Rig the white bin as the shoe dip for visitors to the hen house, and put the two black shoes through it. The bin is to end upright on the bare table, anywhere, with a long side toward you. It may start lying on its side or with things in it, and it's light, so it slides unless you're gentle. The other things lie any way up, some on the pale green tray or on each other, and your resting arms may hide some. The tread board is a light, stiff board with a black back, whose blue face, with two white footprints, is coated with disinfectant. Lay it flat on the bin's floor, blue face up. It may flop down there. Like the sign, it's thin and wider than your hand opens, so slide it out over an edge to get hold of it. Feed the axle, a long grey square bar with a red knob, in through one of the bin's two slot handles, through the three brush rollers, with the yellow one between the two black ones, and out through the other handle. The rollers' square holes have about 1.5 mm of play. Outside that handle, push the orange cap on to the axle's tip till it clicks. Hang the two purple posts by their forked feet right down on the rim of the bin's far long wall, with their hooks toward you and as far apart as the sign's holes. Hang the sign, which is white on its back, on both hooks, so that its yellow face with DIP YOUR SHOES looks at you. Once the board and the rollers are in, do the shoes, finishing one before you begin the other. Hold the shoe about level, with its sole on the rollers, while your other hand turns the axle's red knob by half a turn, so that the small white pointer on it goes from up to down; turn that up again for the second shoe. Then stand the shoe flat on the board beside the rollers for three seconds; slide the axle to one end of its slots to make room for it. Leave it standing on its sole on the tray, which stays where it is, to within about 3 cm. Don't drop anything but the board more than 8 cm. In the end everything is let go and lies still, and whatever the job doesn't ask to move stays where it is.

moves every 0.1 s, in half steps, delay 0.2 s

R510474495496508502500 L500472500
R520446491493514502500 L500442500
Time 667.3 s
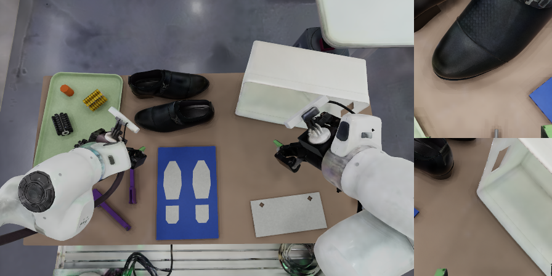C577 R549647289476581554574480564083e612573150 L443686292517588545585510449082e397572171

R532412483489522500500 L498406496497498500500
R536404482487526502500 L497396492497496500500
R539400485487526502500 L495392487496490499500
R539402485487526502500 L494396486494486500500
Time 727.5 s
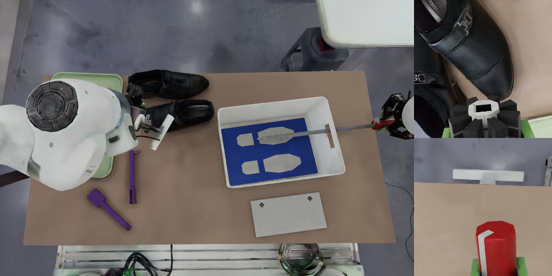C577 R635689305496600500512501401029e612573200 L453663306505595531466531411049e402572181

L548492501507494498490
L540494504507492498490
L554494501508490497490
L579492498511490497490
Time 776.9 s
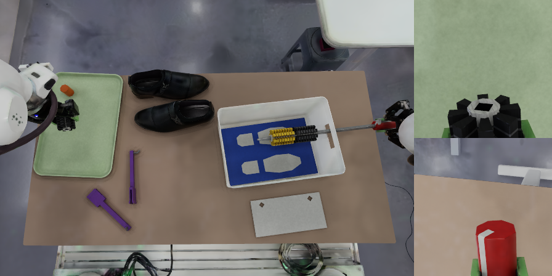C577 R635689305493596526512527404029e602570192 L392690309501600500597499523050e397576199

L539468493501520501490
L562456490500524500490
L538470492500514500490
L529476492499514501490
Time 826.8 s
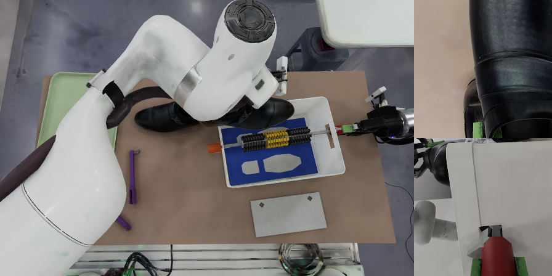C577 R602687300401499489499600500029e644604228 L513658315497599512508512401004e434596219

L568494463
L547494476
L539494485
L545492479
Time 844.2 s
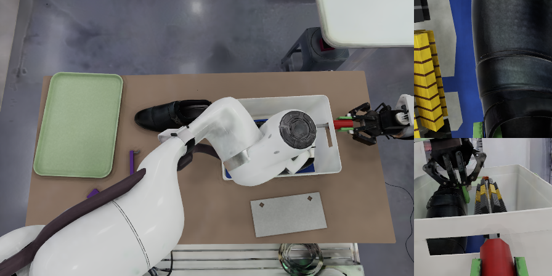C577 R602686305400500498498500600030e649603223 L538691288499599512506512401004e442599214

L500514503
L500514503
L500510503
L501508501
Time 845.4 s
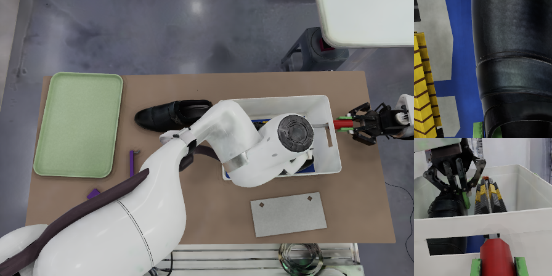C577 R602686305400500498498500600030e649603223 L538694288498599512506512401004e443599214

L497498500
L497496500
hold
hold
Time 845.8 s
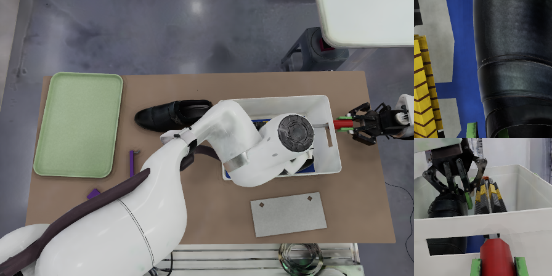C577 R602686305400500498498500600030e649603223 L538695288499599513506513401014e443599214

hold
hold
hold
hold
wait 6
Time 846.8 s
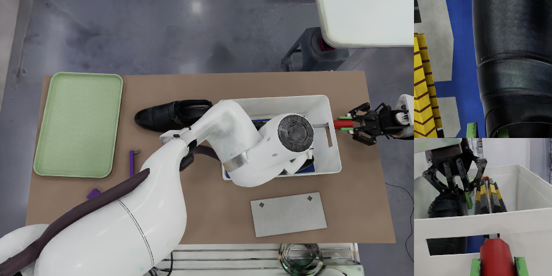C577 R602686305400500498498500600030e649603223 L538695288498599512506513401014e443599214

hold
hold
hold
hold
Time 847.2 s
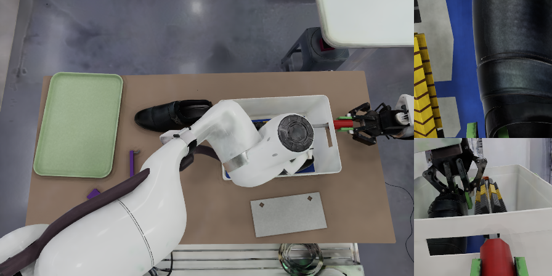C577 R602686305400500498498500600030e649603223 L538695288498599512506513401014e443599214

hold
hold
hold
hold
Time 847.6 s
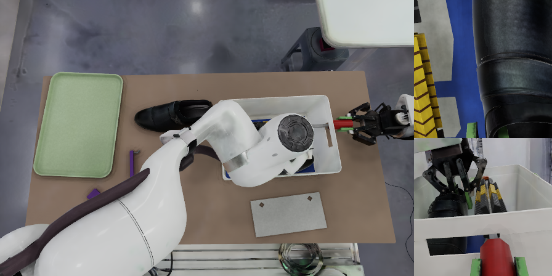C577 R602686305400500498498500600030e649603223 L538695288498599512506513401014e443599214

hold
hold
hold
hold
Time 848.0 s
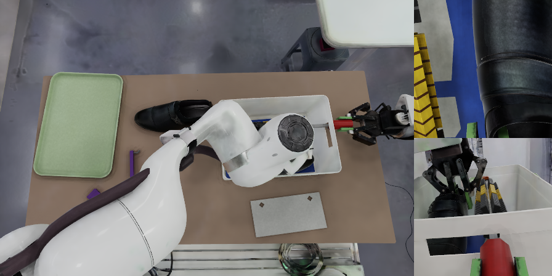C577 R602686305400500498498500600030e649603223 L538695288498599512506513401014e443599214

hold
hold
hold
hold
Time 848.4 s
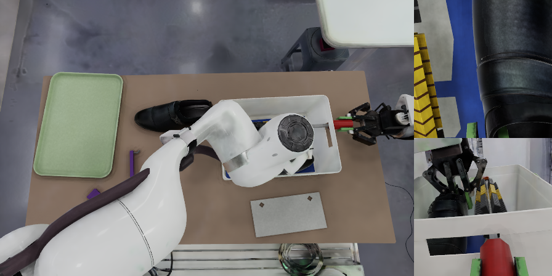C577 R602686305400500498498500600030e649603223 L538695288498599512506513401014e443599214

hold
hold
hold
hold
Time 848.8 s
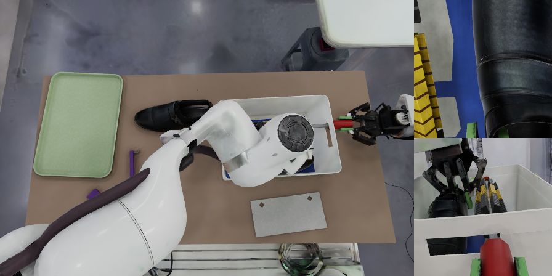C577 R602686305400500498498500600030e649603223 L538695288498599512506512401014e443599214

hold
hold
hold
hold
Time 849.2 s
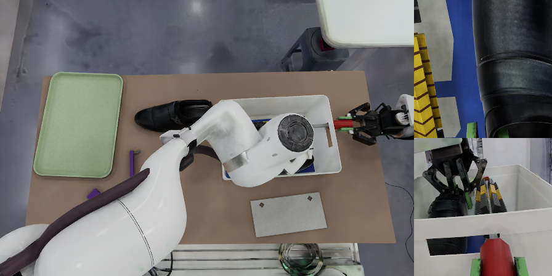C577 R602686305400500498498500600030e649603223 L538695288498599512506512401014e443599214

L500500500500500500486
L500500500500500500486
L500500500500500500488
hold
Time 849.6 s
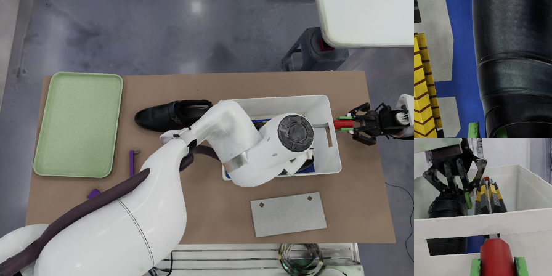C577 R602686304400500498498500600030e649603223 L538695288498599512506512401004e443599214

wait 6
L499484501
L499468504
L500446503
L503438503
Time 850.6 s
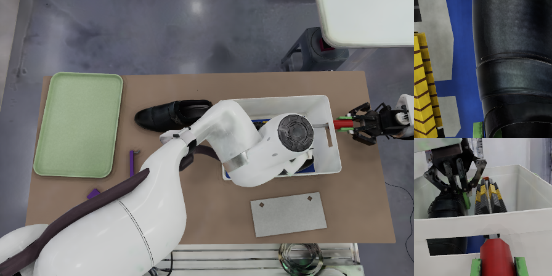C577 R602686305400500498498500600030e649603223 L538693289498599512506513401004e443599214

L501432501
L502428504
L503436503
L503438500
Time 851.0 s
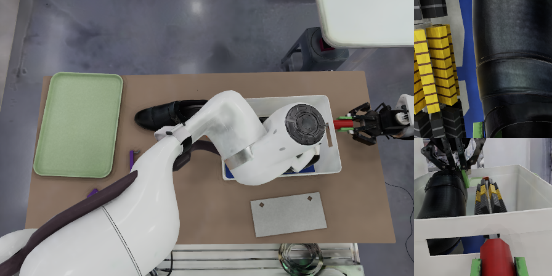C577 R602686305400500498498500600030e649603223 L538679289498599513506513401004e441597213

L503436500
L503424500
L501446499
R500500500486500500490 L477466501500496500496
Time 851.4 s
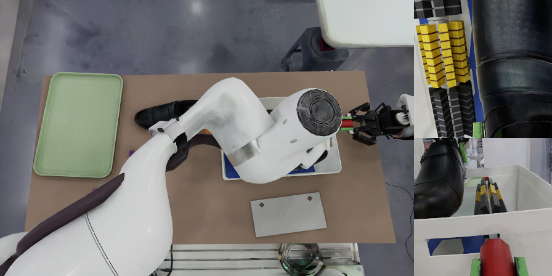C577 R602686305400500498498500600030e649603223 L538668290498599513506513401004e440595212

R500500500472500498490 L452474504500490500496
R500500500476500499490 L449466504501488499496
R499500499480500498490 L446476502500488497496
R499500499479500499490 L445500500499486499496
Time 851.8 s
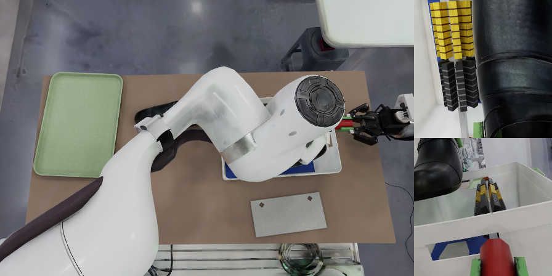C577 R602686304400500498498514599030e649603223 L530658290497599513511513401004e436591209

R499500499476500499490 L429506508500484500496
R499500501484500499490 L453496506501488499496
R499500501484500499490 L458494498501488499496
R499500501479500499490 L449500501501486499496
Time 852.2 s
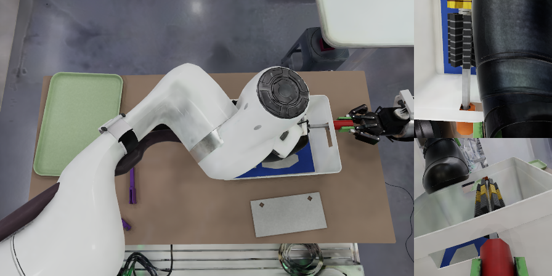C577 R602687304400501498499527596030e648603223 L519659291496599511520512403004e429586206

R497500500476500499490 L424500508501484499496
R499500501484500499490 L452494504501490499496
R499498501484500499490 L459496500501490499496
R499498501479500499490 L451500503501486499496
